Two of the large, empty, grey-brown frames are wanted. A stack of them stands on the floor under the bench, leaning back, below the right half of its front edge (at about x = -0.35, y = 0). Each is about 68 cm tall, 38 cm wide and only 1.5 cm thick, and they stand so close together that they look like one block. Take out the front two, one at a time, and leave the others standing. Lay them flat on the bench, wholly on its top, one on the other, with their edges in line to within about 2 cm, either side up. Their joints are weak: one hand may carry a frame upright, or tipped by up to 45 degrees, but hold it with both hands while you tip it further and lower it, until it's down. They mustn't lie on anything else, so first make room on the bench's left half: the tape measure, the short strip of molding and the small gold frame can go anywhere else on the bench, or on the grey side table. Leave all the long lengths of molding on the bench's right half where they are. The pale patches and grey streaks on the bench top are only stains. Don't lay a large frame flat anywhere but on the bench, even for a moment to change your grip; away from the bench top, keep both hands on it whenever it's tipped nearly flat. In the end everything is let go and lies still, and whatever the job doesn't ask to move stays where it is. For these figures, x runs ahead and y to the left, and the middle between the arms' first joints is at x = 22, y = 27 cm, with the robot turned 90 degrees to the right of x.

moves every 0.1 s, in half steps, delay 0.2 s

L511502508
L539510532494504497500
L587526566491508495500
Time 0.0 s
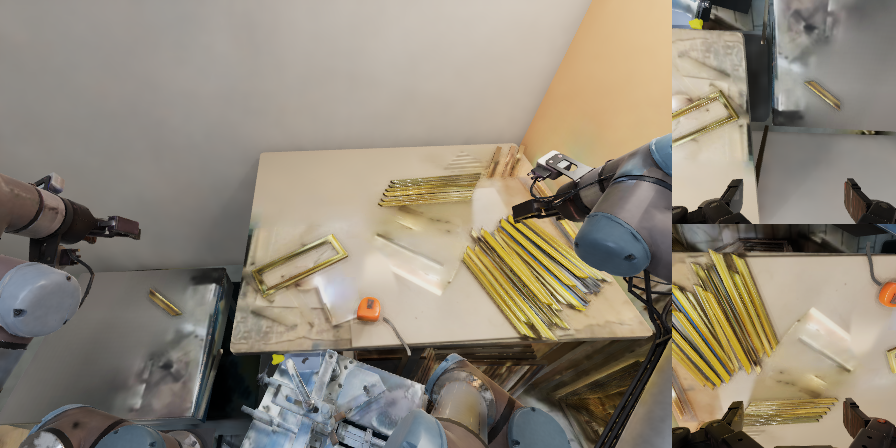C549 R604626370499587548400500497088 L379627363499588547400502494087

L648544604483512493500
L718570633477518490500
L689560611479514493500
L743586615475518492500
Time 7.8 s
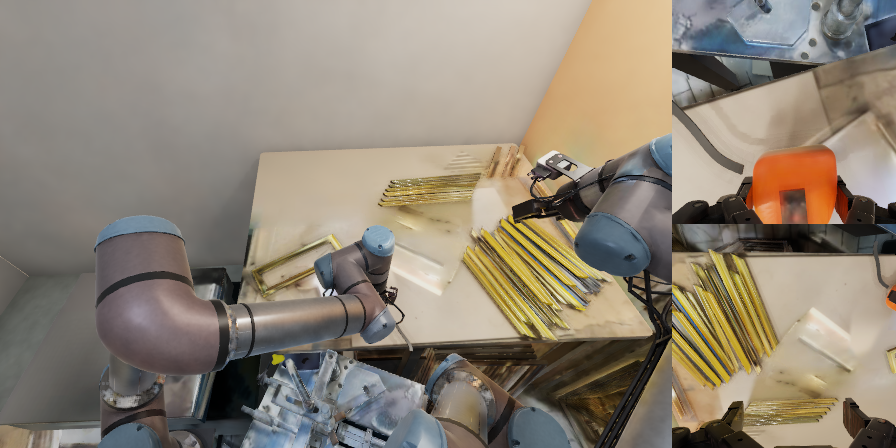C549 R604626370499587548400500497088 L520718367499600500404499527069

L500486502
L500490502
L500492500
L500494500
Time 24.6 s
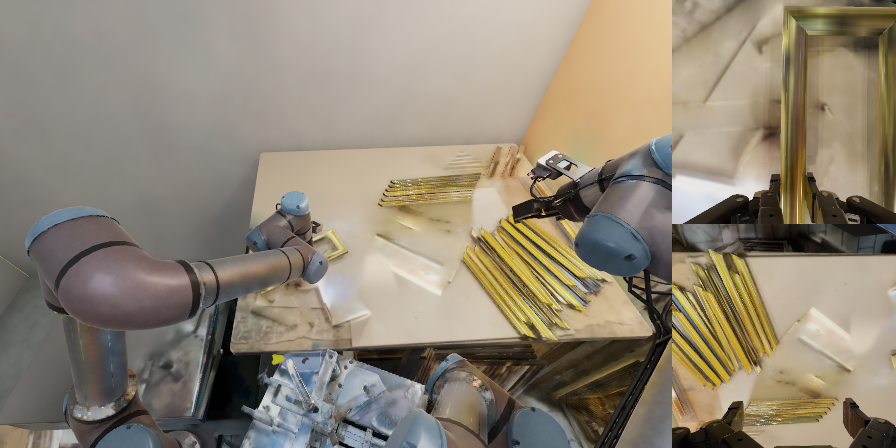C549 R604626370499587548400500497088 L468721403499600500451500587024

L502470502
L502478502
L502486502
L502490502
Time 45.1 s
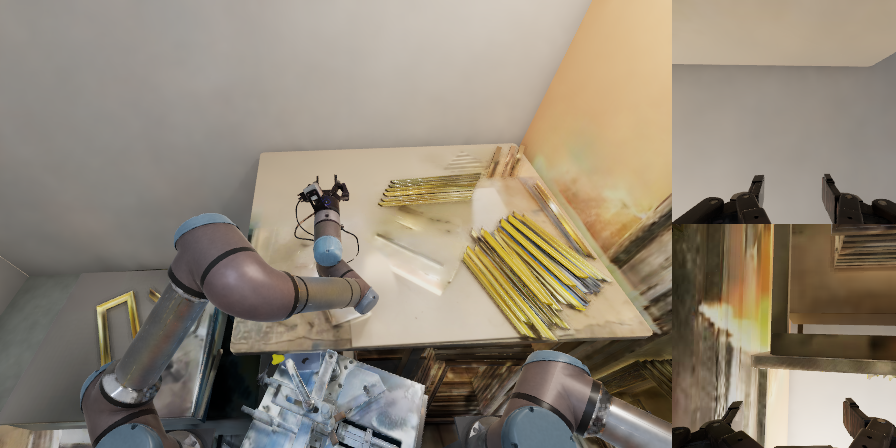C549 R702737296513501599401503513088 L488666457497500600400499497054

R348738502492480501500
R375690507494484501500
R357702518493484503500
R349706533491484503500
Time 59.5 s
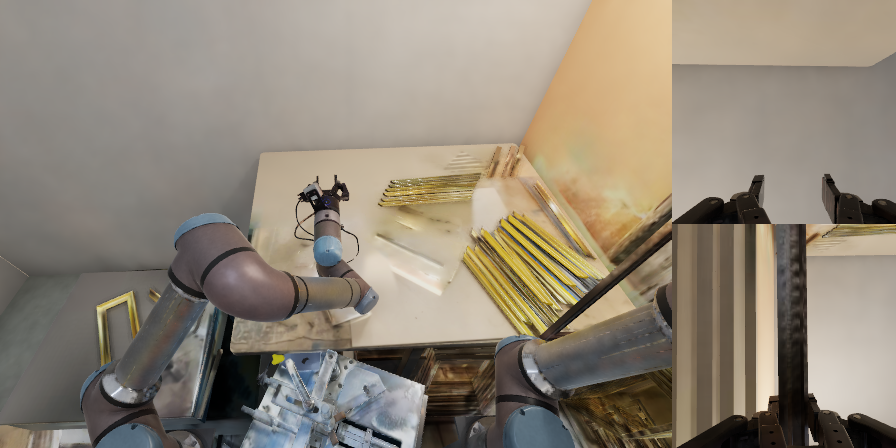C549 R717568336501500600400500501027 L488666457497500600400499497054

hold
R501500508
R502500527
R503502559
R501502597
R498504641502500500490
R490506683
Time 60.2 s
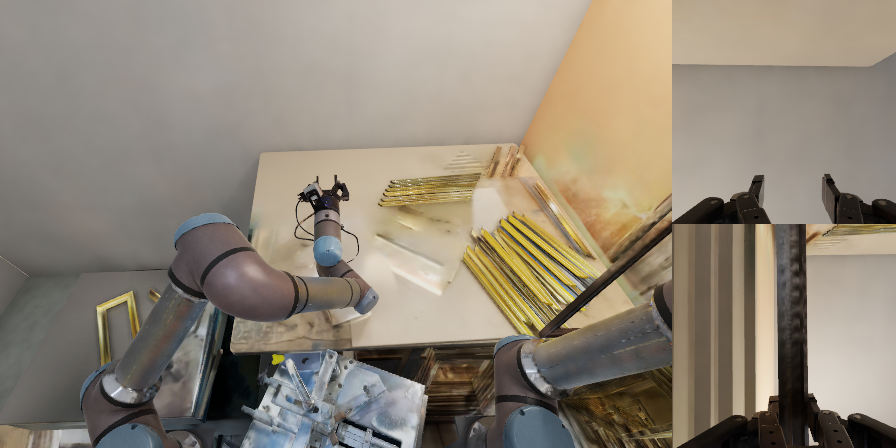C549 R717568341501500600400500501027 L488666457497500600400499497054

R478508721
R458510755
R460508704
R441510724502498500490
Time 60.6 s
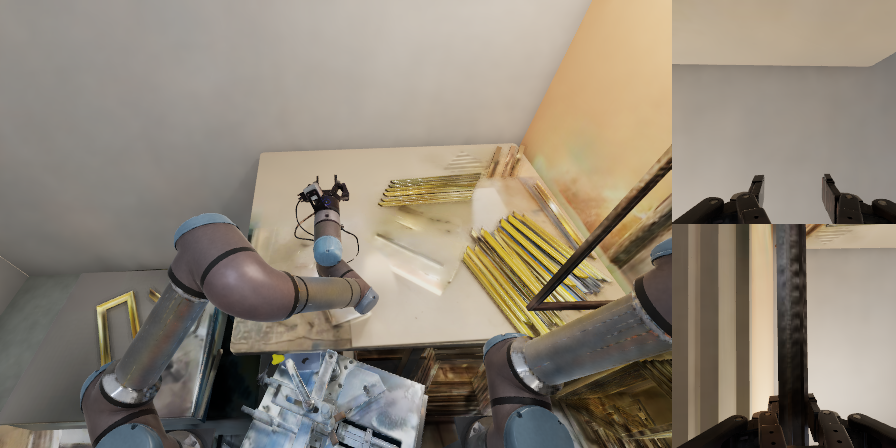C549 R715569364501500600400500501027 L488666457497500600400499497054

R416512742
R425508697
R398512723
R367514742
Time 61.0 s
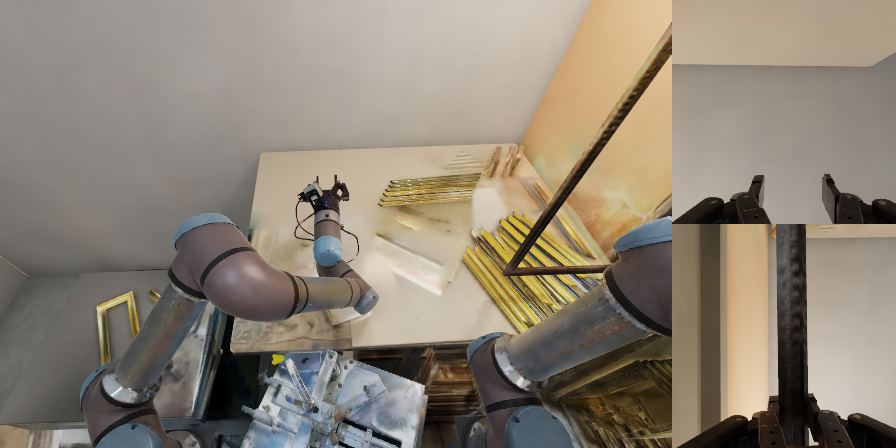C549 R708570391500499600400500500027 L488666457497500600400499497054

R386512695
R349514717
R315516726
R344514680
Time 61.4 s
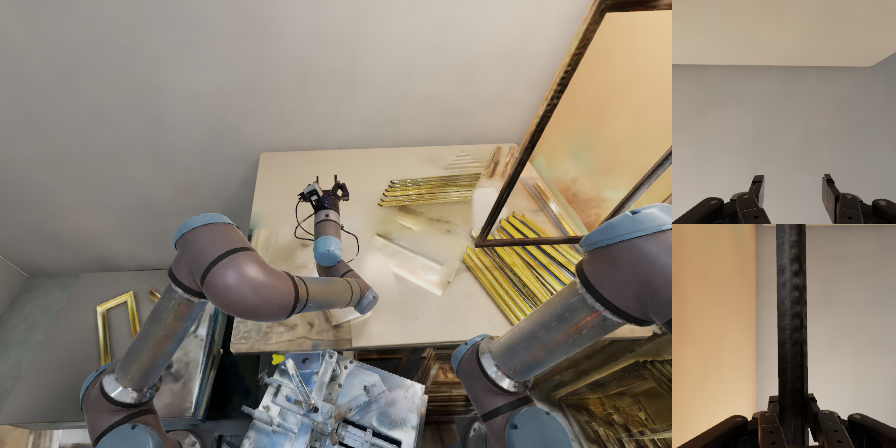C549 R694571417500499600400500500027 L488666457497500600400499497054

R306516690500498502490
R274516689
R313514649
R278516649
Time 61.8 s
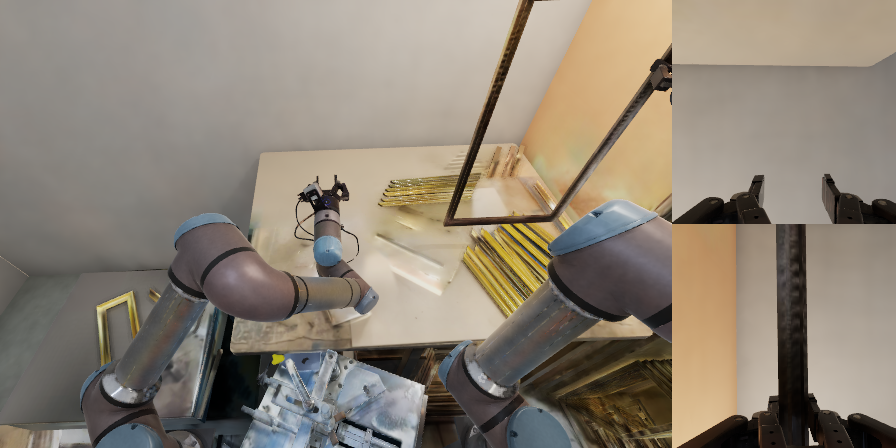C549 R675572438500499600400500500027 L488666457497500600400499497054

R253518640
R299514606
R271516602500498500490
R255516589
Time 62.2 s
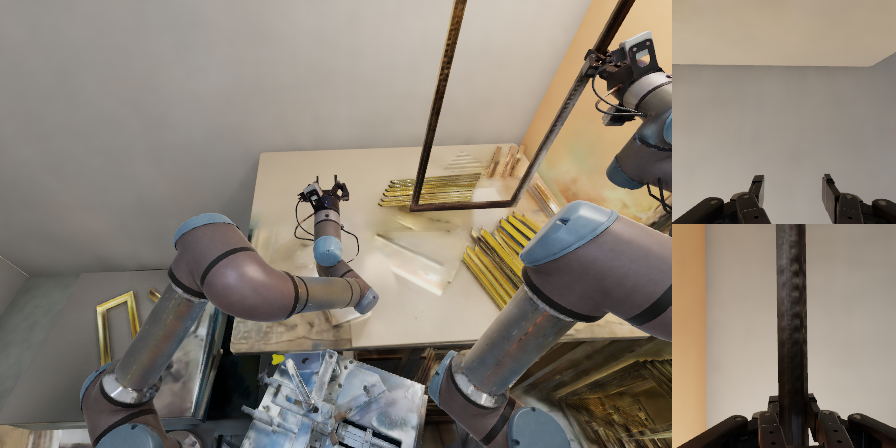C549 R645574459499499600400499499027 L488666457497500600400499497054

R303514566
R287514558
R280514545498498500490
R272516535
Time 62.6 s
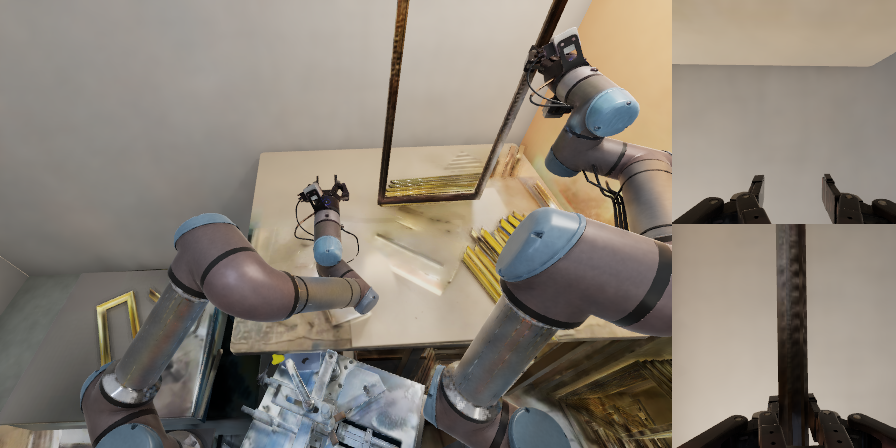C549 R622575468498499600400499498027 L488666457497500600400499497054

R276516524
R300516513
R335514505
R378510501
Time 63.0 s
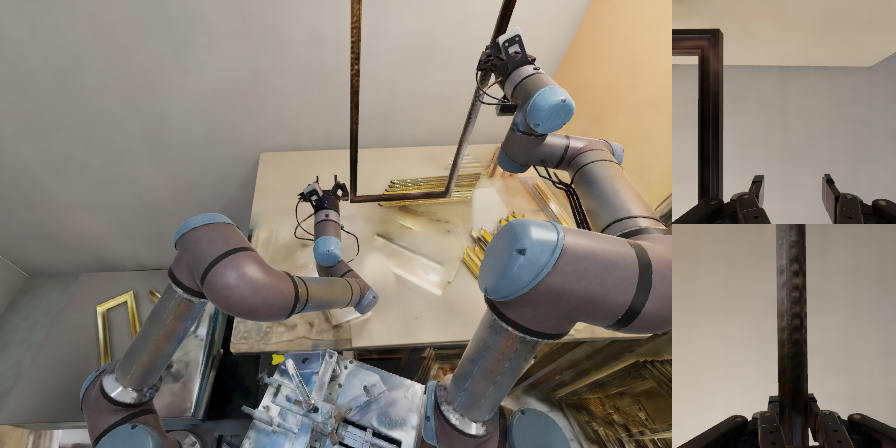C549 R592577473498500600400499498027 L488666457497500600400499497054

R423506500
R456504499
R478504501
R490502500
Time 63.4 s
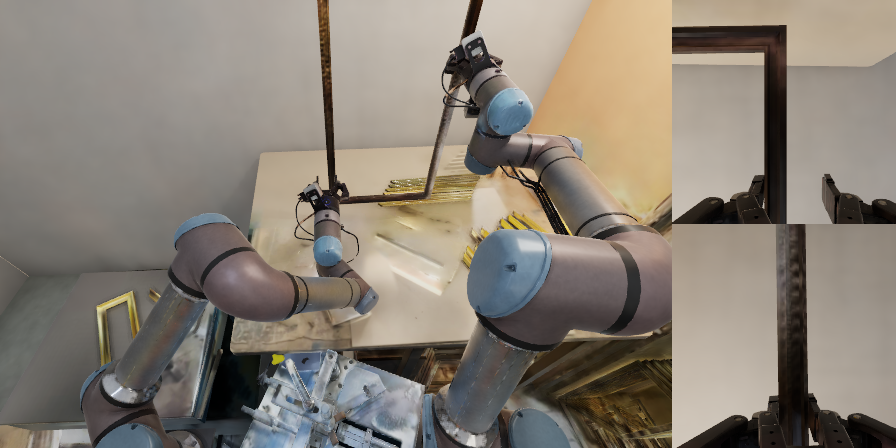C549 R578578473498500600400499498027 L488666457497500600400499497054

R496502501
hold
hold
hold
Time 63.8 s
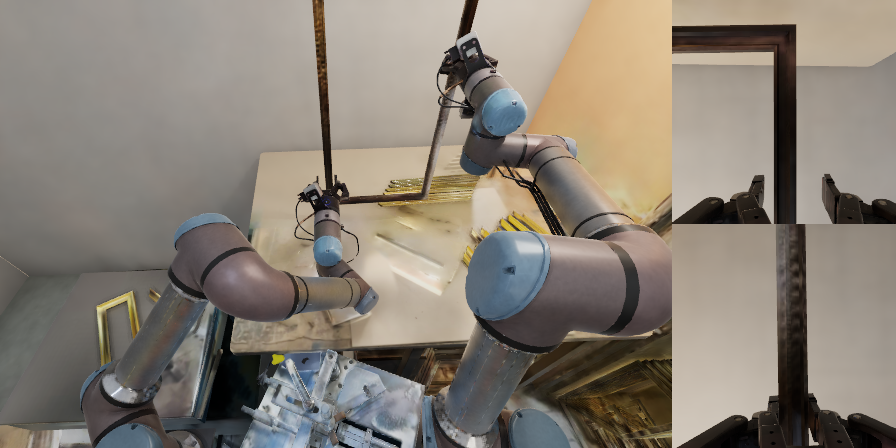C549 R577578473498500600400499498027 L488666457497500600400499497054

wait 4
L501500506
L502498510
L505498519500500498500
L504498525
L506498527
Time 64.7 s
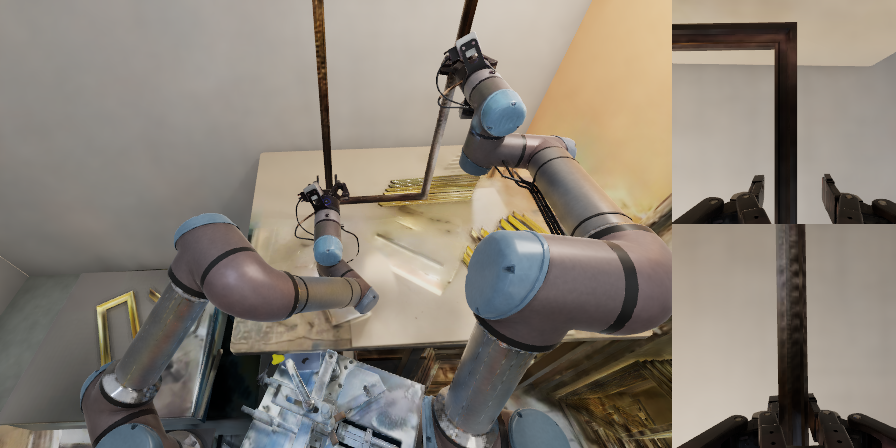C549 R577578473498500600400499498027 L488666458497500600400500497054

L504498527
L504498527
L504500525
L505500523
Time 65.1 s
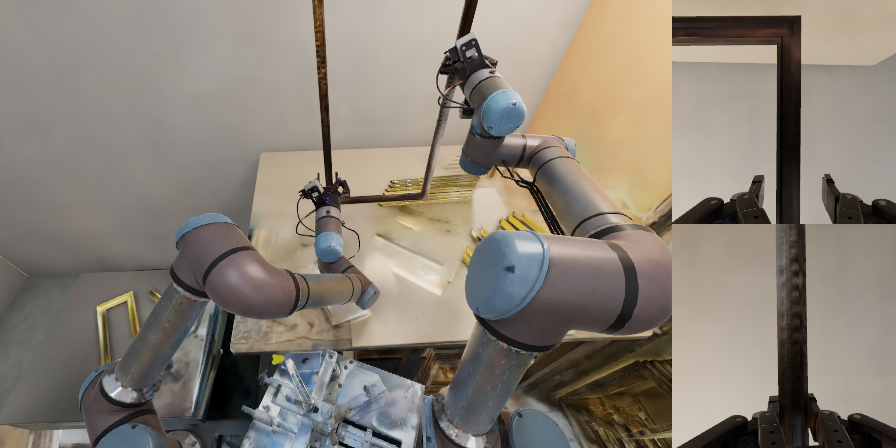C549 R577578473498500600400499498027 L489666461497500600400500497054

L503500519
L501500516
L500500516
L500502516
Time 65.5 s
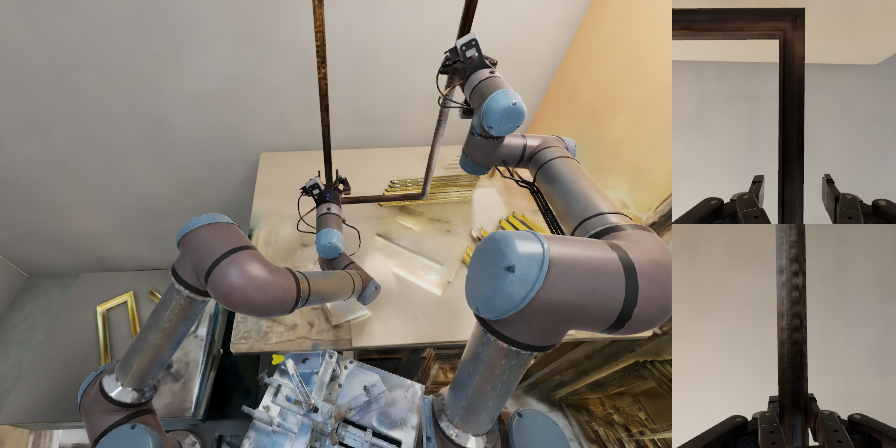C549 R577578473498500600400499498027 L490666463497500600400500497054

L500502516498500498500
L500502514
L500502512
L500502512
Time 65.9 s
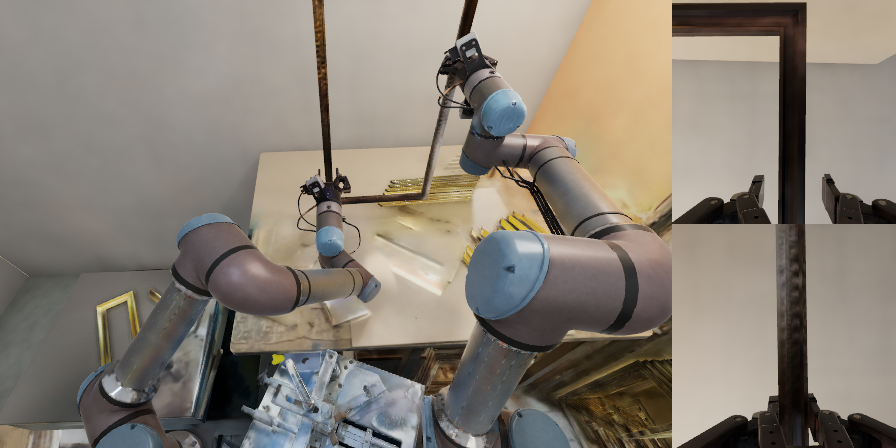C549 R577578473498500600400499498027 L490665465497500600400501497054

L500502510
L499502508
L499502508
L499502508
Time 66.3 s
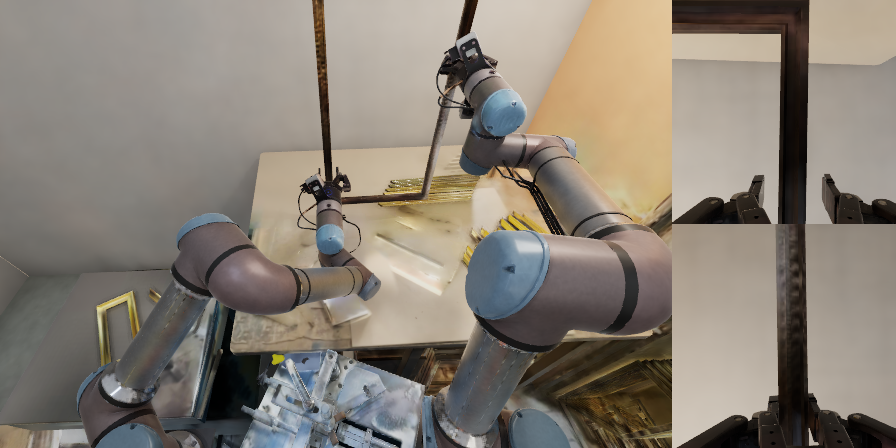C549 R577578473498500600400499498027 L490665466497500600400501497054

L498502510
L498502510
L498502510
L501502508
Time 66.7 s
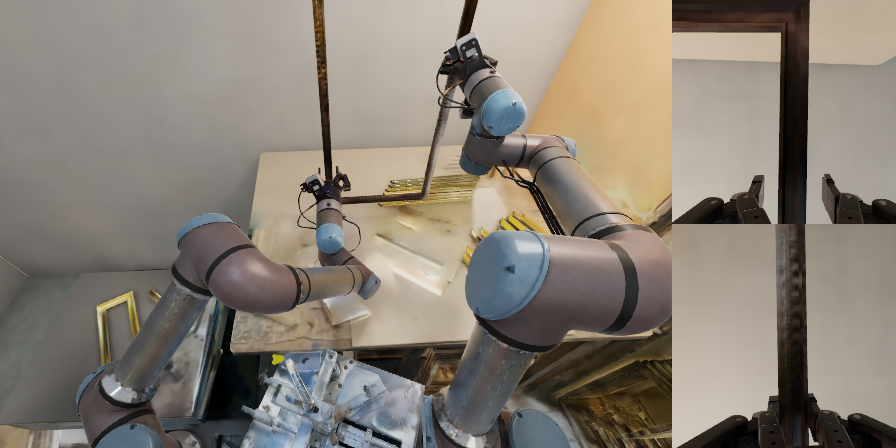C549 R577578473498500600400499498027 L490665467497500600400501497054

L501502508
L501502508
L499502508
L499502508500500500460
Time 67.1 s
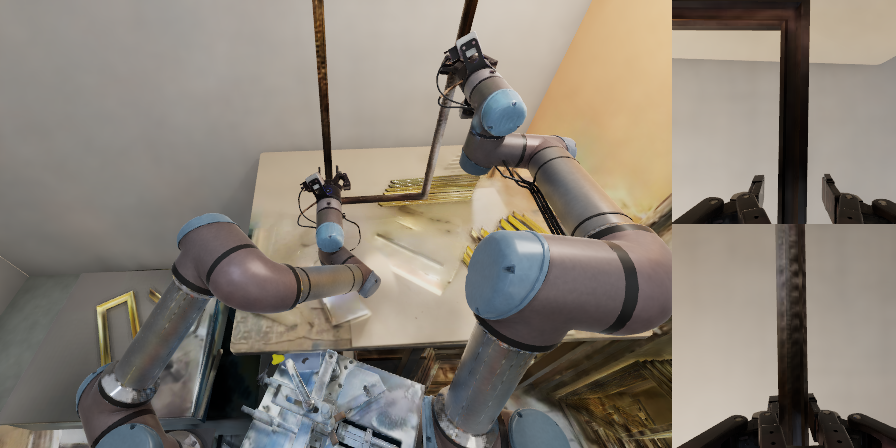C549 R577578473498500600400499498027 L490665468497500600400501497054

L499502506500500500460
L499502504500500500460
hold
L500502502500500500460
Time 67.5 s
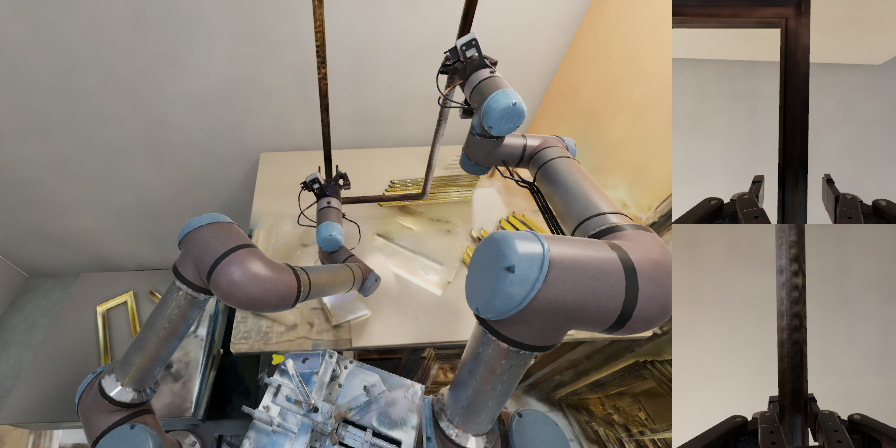C549 R577578473498500600400499498027 L490665468497500600400502497047

L498502502500500500473
L498502502500500500473
L498502502500500500473
hold
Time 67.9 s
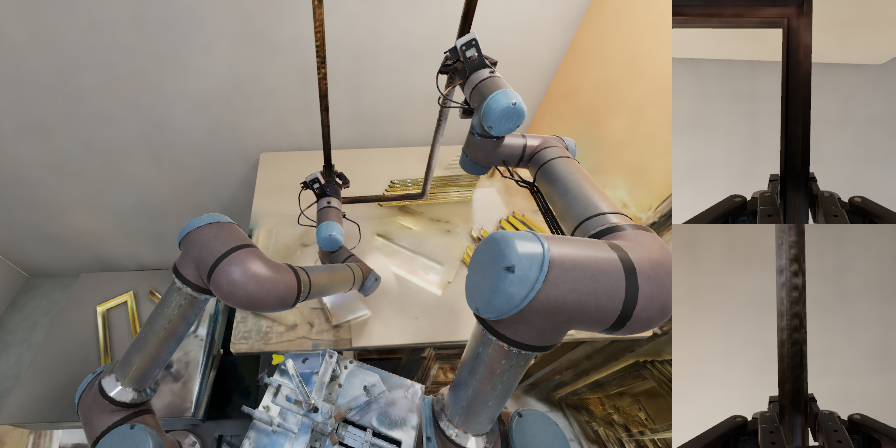C549 R577578473497500600400499497027 L490666469498500600400502498027

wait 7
R501502508496500497490 L498502500498500502490
R501502516494500499490 L498502500496500501490
R500504528490500498490 L496502497490500500490
R500504536488500498490 L497502495488500500490
R499506542486500500490 L495502495484500500490
R500506540486500500490 L495502495486500500490
R500508540484500500490 L496504489484500500490
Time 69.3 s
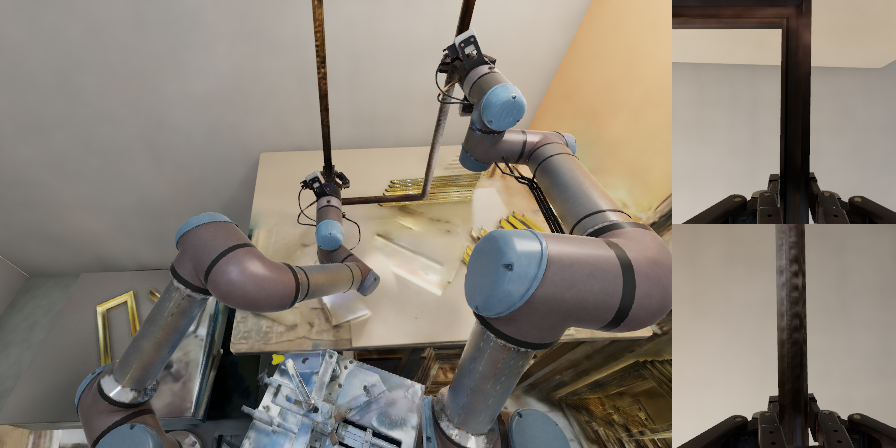C549 R577579476497504600400500497027 L490666469498504600400501498027

R497510542482500499490 L494504485482498499490
R497514544480502499490 L493506481480498501490
R497514542480502499490 L493506479480498501490
R496520540478502499490 L492508472478500501490
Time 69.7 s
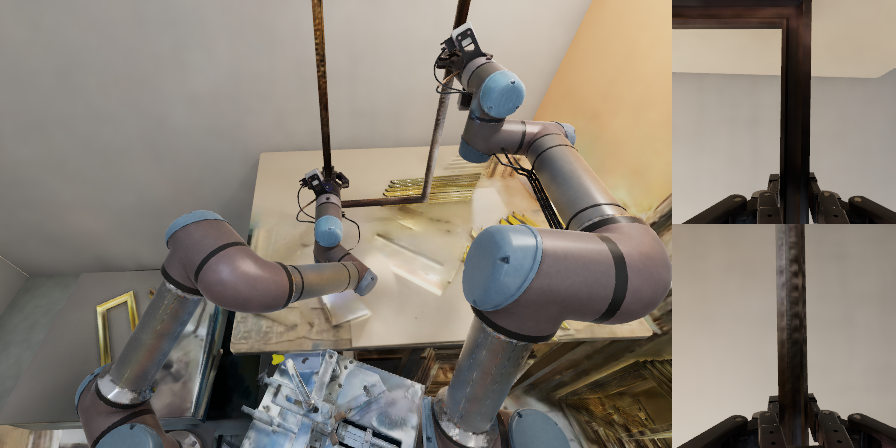C549 R576580481497512599400499497027 L489667467498511599400501498027

R494524538478502499490 L491510466478500501490
R494528538476500498490 L490512462476500500490
R495528534478500499490 L492512462478500501490
R493530529478500499490 L490512460478500501490
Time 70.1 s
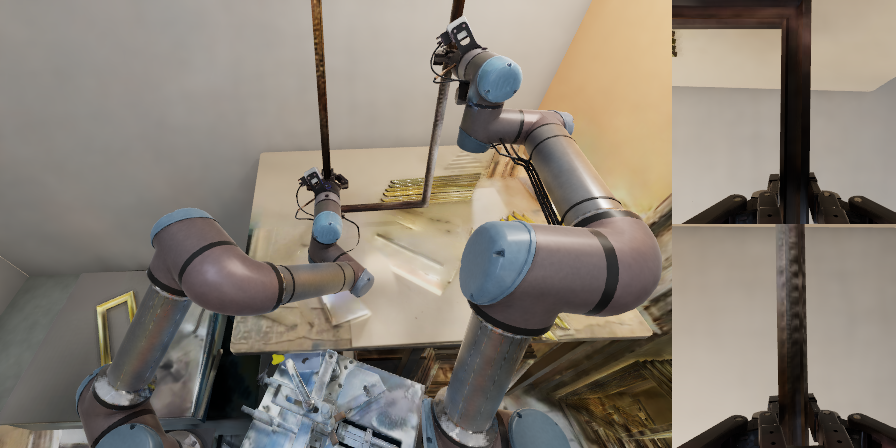C549 R575583486497521598400499497027 L489668464498520598400501497027

R492532525478500499490 L488512458478500501490
R490534523478502499490 L489514454476500500490
R491534521480502499490 L489514456478500499490
R491536517480502499490 L487516453478500499490
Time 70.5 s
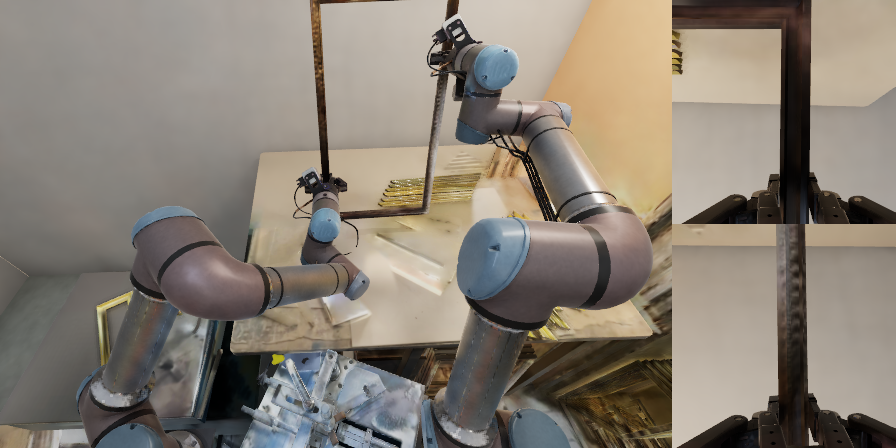C549 R574586489497529596400500497027 L488669460498528596400501497027

R490538515480500499490 L487516453480500499490
R490540513480500499490 L485516451480500499490
R490538511482500499490 L485516453480500501490
R490540511482500499490 L485516453480500501490
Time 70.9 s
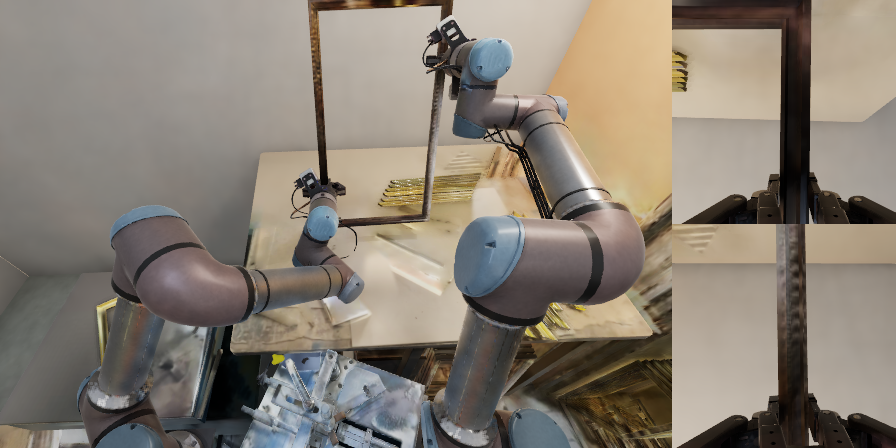C549 R572590491497537593400500497027 L486671455498537593400501497027

R489540508482502499490 L485516453482500501490
R489542506482502499490 L485518453482500501490
R489540506482502499490 L485518453482500499490
R489542504482502499490 L485518453482500499490
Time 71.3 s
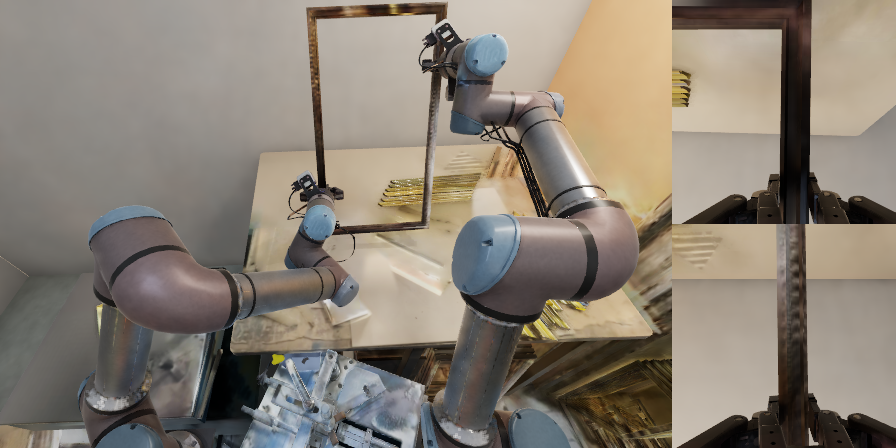C549 R571595492497544590400499497027 L485673450498544590400501497027

R488544502484500500490 L485518453482500499490
R488544502484500500490 L485518453482500499490
R488542502484500500490 L485518455484500500490
R488544500484500500490 L484518457484500500490
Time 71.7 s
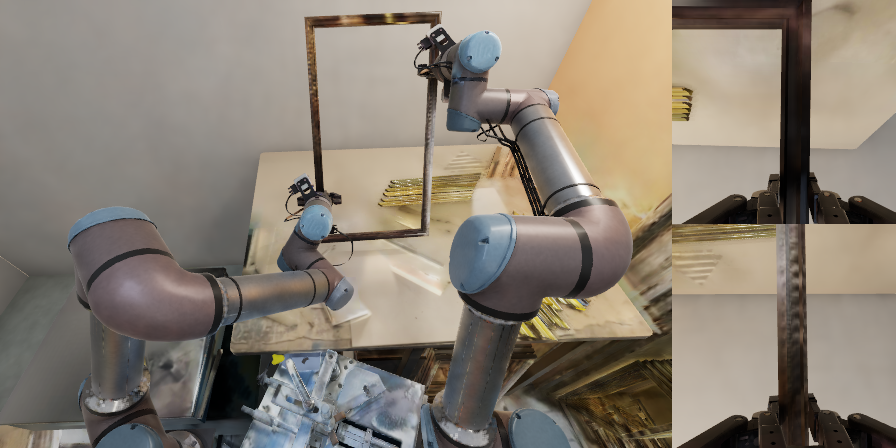C549 R569601492498552586400499497027 L483675444498551586400501497027

R488544500484502500490 L482520457484500501490
R488546500484502500490 L483520455484500501490
R488544500486502500490 L482518457484500501490
R488544498486502500490 L484518457486502500490
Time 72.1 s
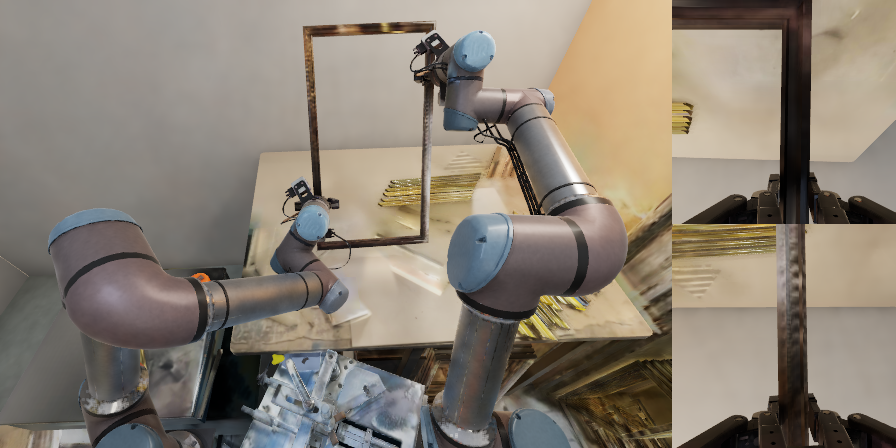C549 R567606492498558582400499497027 L481677439498557582400501497027

R488544498486500500490 L484520459486502500490
R488546498486500500490 L484520459486502500490
R488544498486500500490 L484520459486500500490
R488544498488500498490 L484520459486500500490
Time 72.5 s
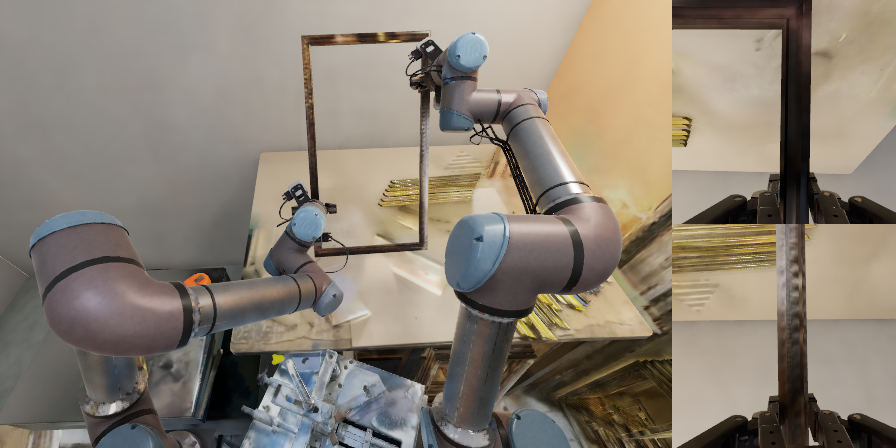C549 R565612492498562578400499498027 L479680435498562579400501497027

R488544498488502498490 L484520461486500500490
R486546496488502498490 L484520461486500500490
R488544496488502498490 L484518463486500500490
R488546496488502500490 L484520463486500502490
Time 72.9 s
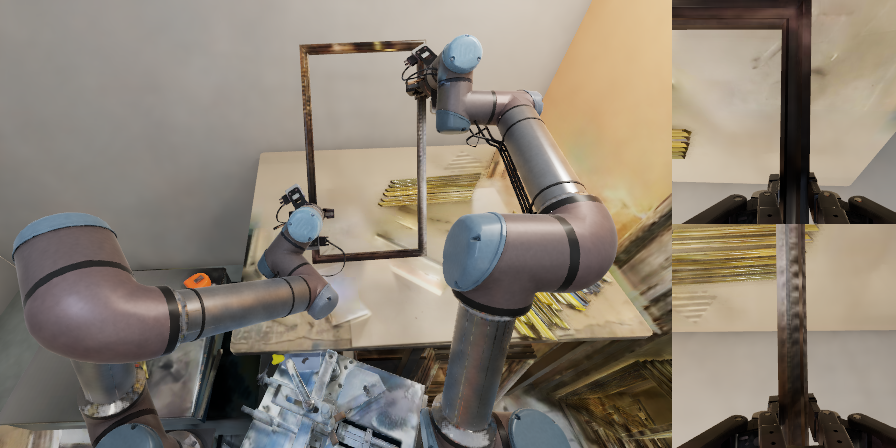C549 R563616491498566575400499497027 L477681431498565576400501497027

R488548496486500500490 L482520463486500502490
R486548496486500500490 L482520463486500502490
R488546496486500500490 L481520465486500500490
R486544496488500500490 L481518465488500500490
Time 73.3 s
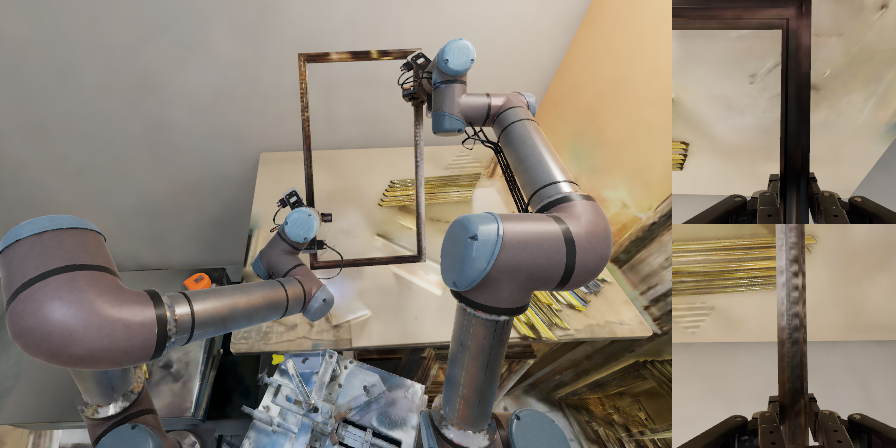C549 R561623490498570571400499498027 L475684426498570571400501497027

R486546496488500500490 L481518465488500500490
R486546496488502500490 L481520465488500500490
R486546496488502498490 L481518467488502500490
R486546496488502498490 L481520469488502500490
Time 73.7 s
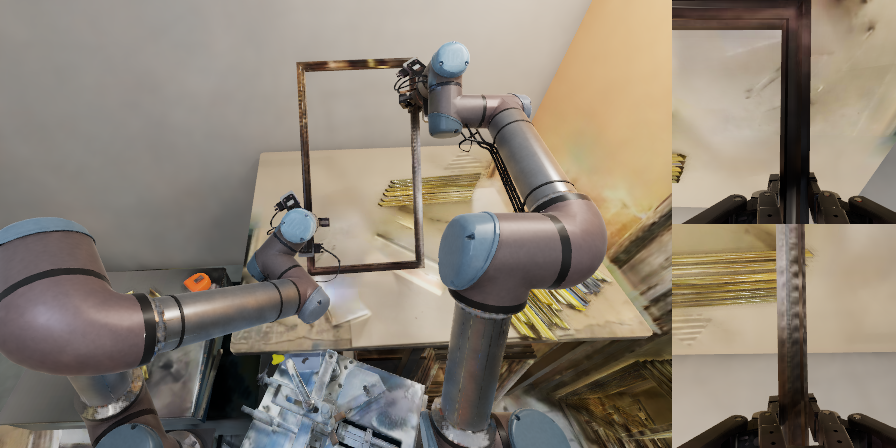C549 R559627490498574567400499497027 L474686423498573568400501497027

R486546496488502498490 L481520469488502500490
R486546496488500498490 L481520469488500500490
R488544496490500500490 L483518469488500500490
R486546496490500500490 L481518469488500500490
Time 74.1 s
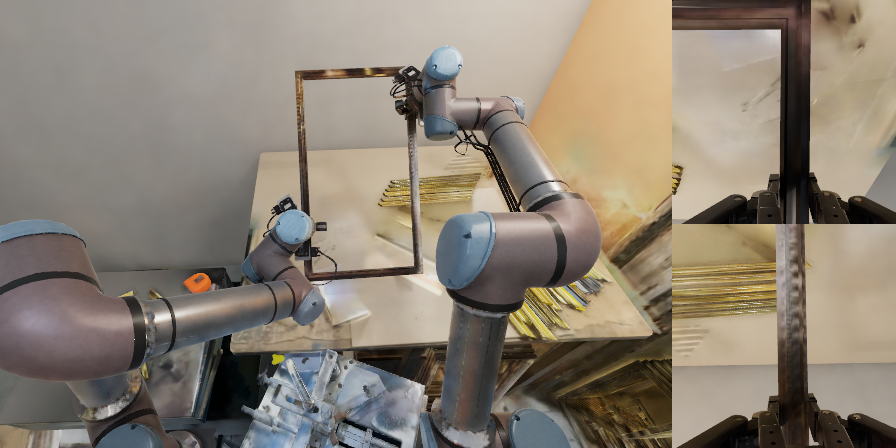C549 R557633489498577564400500498027 L472688419499576565400501497027

R486546496490500500490 L481518469488500500490
R487548494490500500490 L481520469488500500490
R487546494490502498490 L480520471488500500490
R489548494488502498490 L480520471488500500490
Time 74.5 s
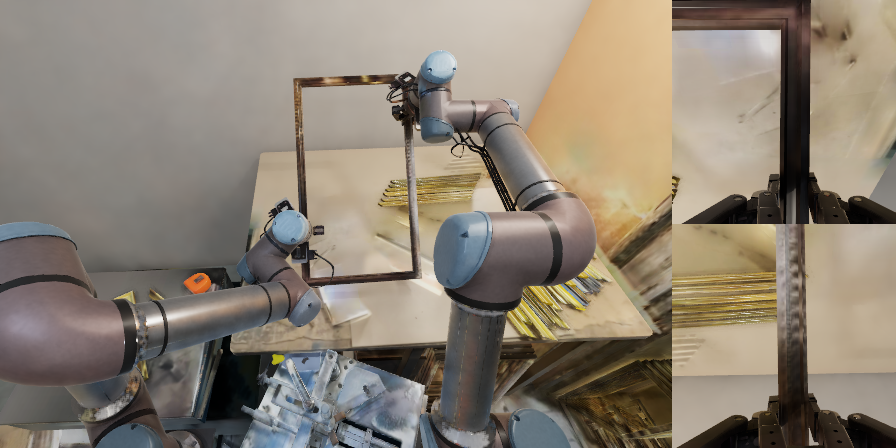C549 R555638488498580560400499498027 L470690416499579561400501497027

R487548494488502498490 L480520471488500500490
R486550496488500498490 L480520471488500500490
R486546496490500500490 L480518473488500500490
R486546496490500500490 L480518475488500500490
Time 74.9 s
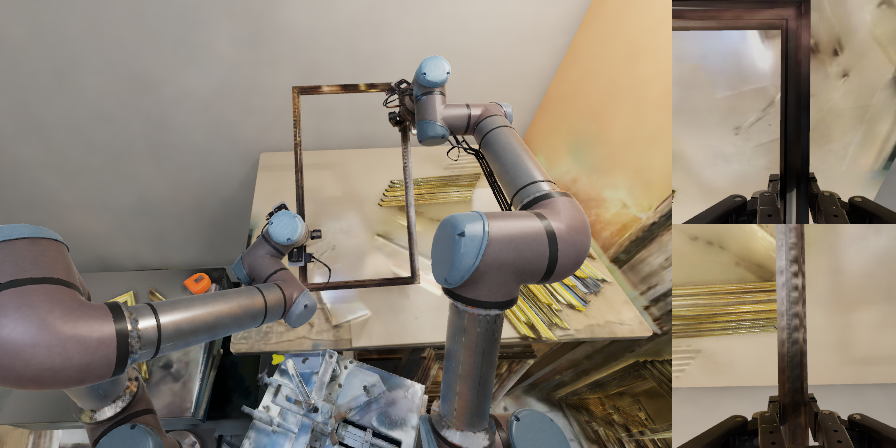C549 R553644487499583556400500498027 L468692413499582557400501497027

R486546496490500500490 L480518475488500500490
R486548496490500500490 L480520475488500500490
R486546496490500498490 L482518475490500500490
R486546496490502498490 L482520475490500500490
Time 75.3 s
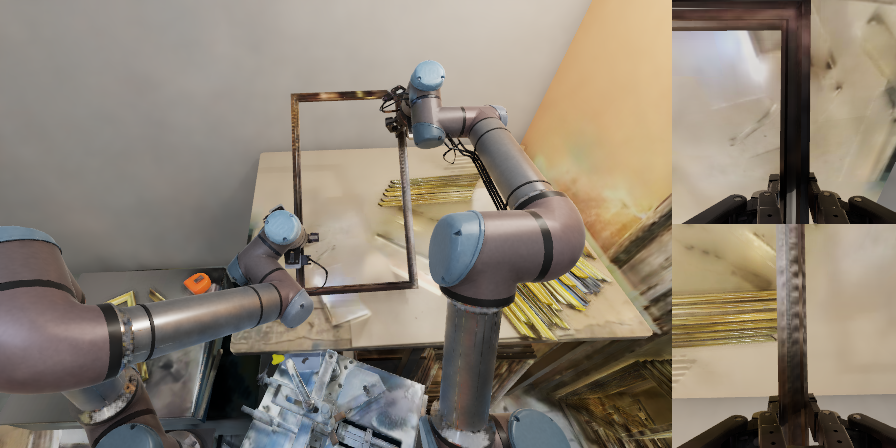C549 R551649486498585553400499498027 L466694410499585553400501497027

R487548494488502498490 L480520475490500500490
R487548494488502498490 L480518475490500500490
R486546496490500500490 L482518475490500500490
R486546496490500500490 L481518477490500500490
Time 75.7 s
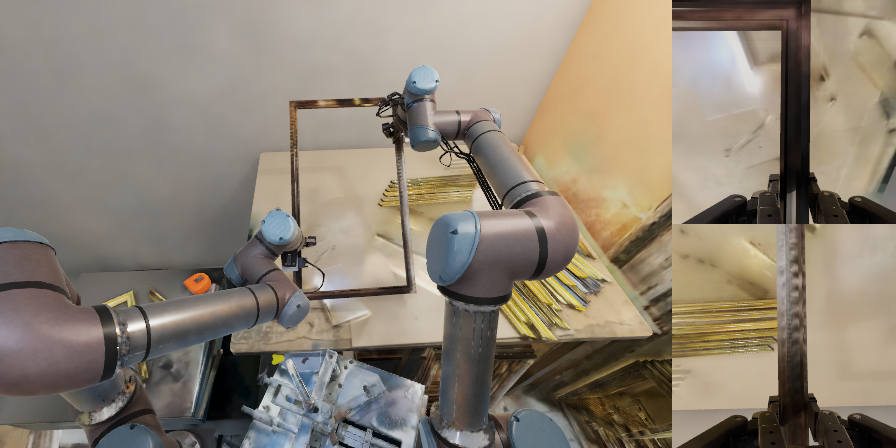C549 R549654486499587549400500498027 L464697407499587549400501497027

R486546496490500500490 L481518477488500500490
R486548496490500500490 L479518477488500500490
R486546496490500500490 L479518477488500500490
R485546496490500498490 L479518477490500500490
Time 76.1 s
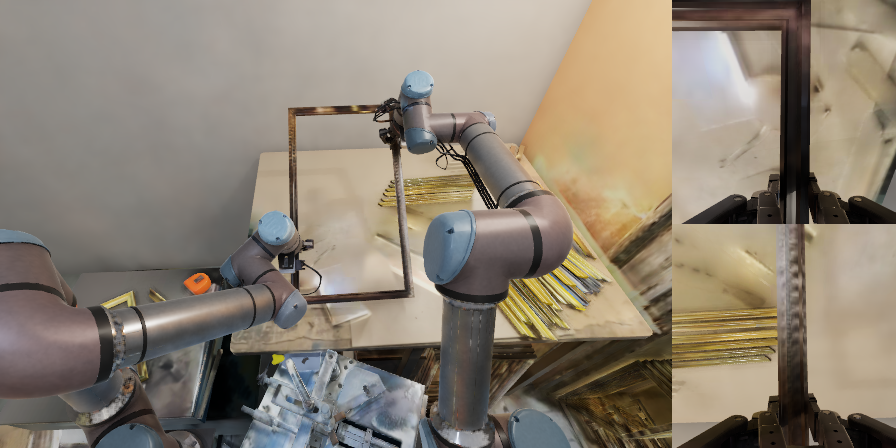C549 R547660485499589545400499498027 L462699405499589546400501497027

R485546496490500498490 L479518479490500500490
R485548496490500498490 L479518479490500500490
R486546496490502498490 L481518479490500500490
R486546496490502498490 L481518479490500500490
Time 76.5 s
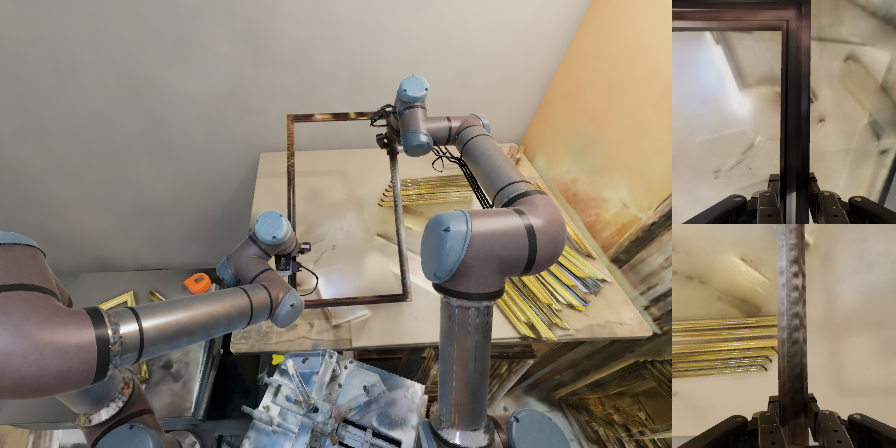C549 R545664484499591542400499498027 L460701403499591542400501497027

R486546496490502500490 L481518479490500500490
R486548496490500500490 L481518479490500500490
R486546496490500500490 L481518481490500500490
R486546496490500500490 L481518481490500500490
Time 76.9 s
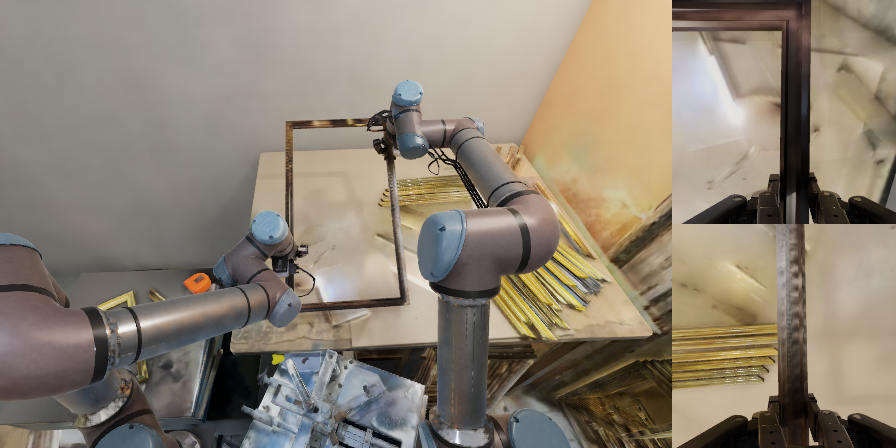C549 R544669483499593538400500498027 L458703401499592539400501497027

R484548498490500500490 L481518481490500500490
R484548498490500498490 L481518481490500500490
R484546498490500498490 L480518483490502500490
R485546496490500498490 L480518483490502500490
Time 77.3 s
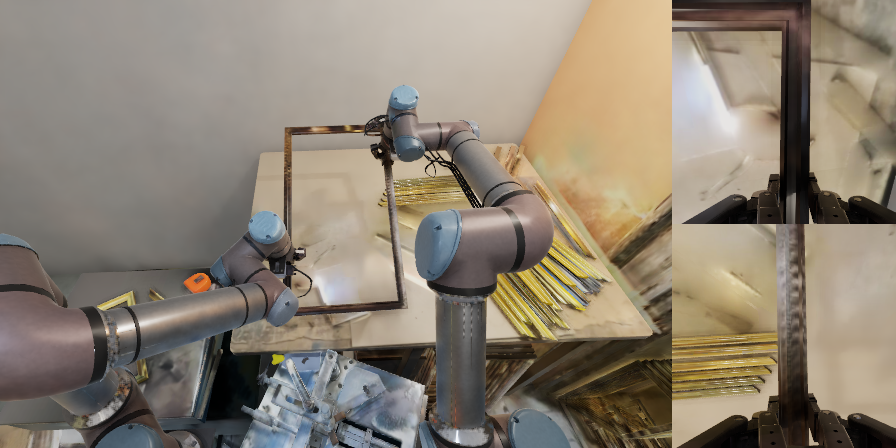C549 R542675483499594534400499498027 L456705399499594535400500497027

R486548496490500498490 L480518483490502500490
R486548496490500498490 L480518483490500500490
R486546496492502501490 L480518483490500500490
R486548496492502501490 L480520483490500500490
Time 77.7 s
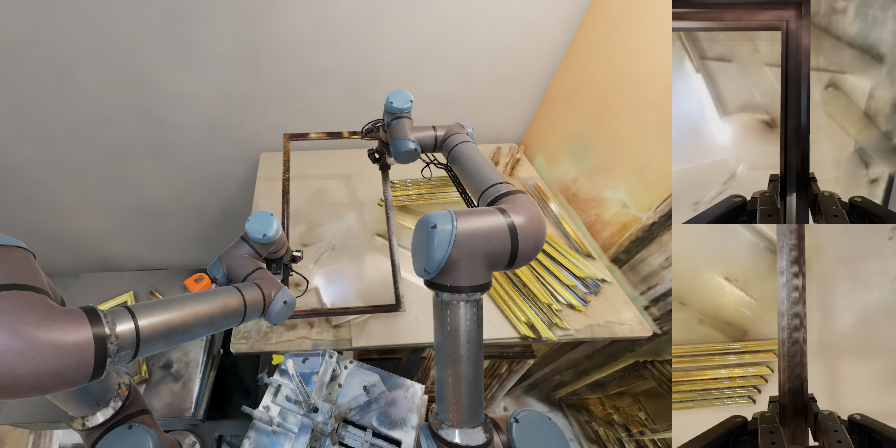C549 R539681482499595530400500498027 L454707397499595531400500497027

R485548496490502500490 L480520485490500500490
R485550496490500500490 L480520485490500500490
R484546498490500500490 L482520485490500500490
R484548498490500498490 L482520485490500500490
